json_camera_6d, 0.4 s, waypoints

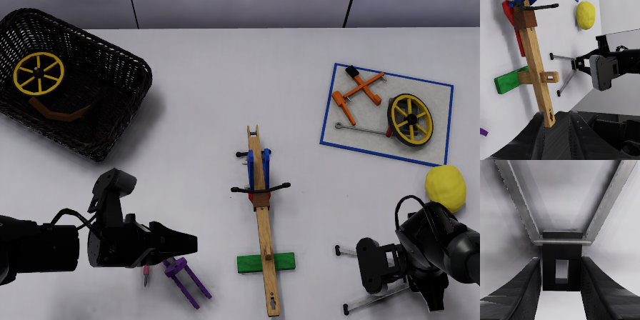R 282 174 914, 22 38 90, -10 -91 41, 28. L -77 114 797, 85 8 52, 52 -19 -83, 18. Camera 931, 0 -40 -92
{"right": {"position": [0.282, 0.174, 0.914], "rotation": [-0.972, 0.176, 0.158, -0.098, -0.907, 0.410], "gripper": 0.028}, "left": {"position": [-0.077, 0.114, 0.797], "rotation": [-0.032, -0.977, 0.209, 0.523, -0.195, -0.830], "gripper": 0.018}}

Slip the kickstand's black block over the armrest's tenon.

{"right": {"position": [0.284, 0.174, 0.918], "rotation": [-0.972, 0.165, 0.165, -0.084, -0.907, 0.414], "gripper": 0.000}, "left": {"position": [-0.077, 0.114, 0.797], "rotation": [-0.032, -0.977, 0.209, 0.523, -0.195, -0.830], "gripper": 0.018}}
